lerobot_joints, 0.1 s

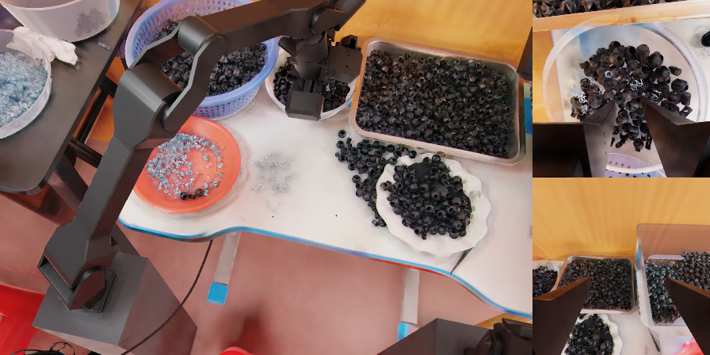R joints 0 68 75 -44 1 -1, 349 -309 298, 79 -2 -61, -1 -100 2, 86. L joints -33 135 116 -54 -4 58, 447 24 46, 28 -10 -96, -96 -1 -28, 30. Camera -123 -3 712, 47 10 -88, 21 -98 0
{"right_j1.pos": -0.2, "right_j2.pos": 68.5, "right_j3.pos": 74.5, "right_j4.pos": -43.6, "right_j5.pos": 0.8, "right_j6.pos": -0.9, "right_grip.pos": 100, "left_j1.pos": -33.5, "left_j2.pos": 135.3, "left_j3.pos": 116.3, "left_j4.pos": -54.2, "left_j5.pos": -4.2, "left_j6.pos": 57.5, "left_grip.pos": 35}

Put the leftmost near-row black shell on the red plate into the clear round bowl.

{"right_j1.pos": -0.2, "right_j2.pos": 68.5, "right_j3.pos": 74.5, "right_j4.pos": -43.6, "right_j5.pos": 0.8, "right_j6.pos": -0.9, "right_grip.pos": 100, "left_j1.pos": -32.2, "left_j2.pos": 129.7, "left_j3.pos": 107.6, "left_j4.pos": -46.2, "left_j5.pos": -0.1, "left_j6.pos": 51.4, "left_grip.pos": 35}
